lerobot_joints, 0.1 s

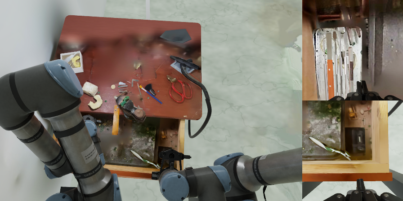R joints 10 -62 -151 -59 80 102, 140 -55 58, 18 0 -98, -5 -100 0, 0. L joints -68 -137 -155 29 107 25, 298 366 -151, 1 32 -95, -4 -95 -32, 4. Camera 74 8 1012, 37 1 -93, 3 -100 0
{"right_j1.pos": 9.8, "right_j2.pos": -62.1, "right_j3.pos": -150.7, "right_j4.pos": -59.0, "right_j5.pos": 80.2, "right_j6.pos": 102.5, "right_grip.pos": 0, "left_j1.pos": -67.9, "left_j2.pos": -136.5, "left_j3.pos": -154.9, "left_j4.pos": 29.4, "left_j5.pos": 106.8, "left_j6.pos": 25.3, "left_grip.pos": 4}

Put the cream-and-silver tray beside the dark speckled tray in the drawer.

{"right_j1.pos": 19.6, "right_j2.pos": -71.1, "right_j3.pos": -154.3, "right_j4.pos": -48.2, "right_j5.pos": 80.6, "right_j6.pos": 112.3, "right_grip.pos": 0, "left_j1.pos": -67.9, "left_j2.pos": -136.6, "left_j3.pos": -154.9, "left_j4.pos": 29.4, "left_j5.pos": 106.7, "left_j6.pos": 25.3, "left_grip.pos": 0}
